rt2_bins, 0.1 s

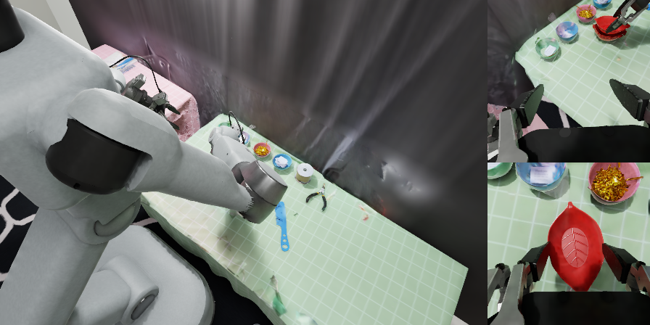R 510 -9 54, 43 12 -90, 27 -96 -1, 71. L 435 265 169, 47 -48 -74, -71 -70 0, 85. Camera -78 -510 1009, 48 39 -78, 63 -78 0

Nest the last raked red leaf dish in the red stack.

0 128 128 127 128 128 128 132 128 128 128 128 128 128 38
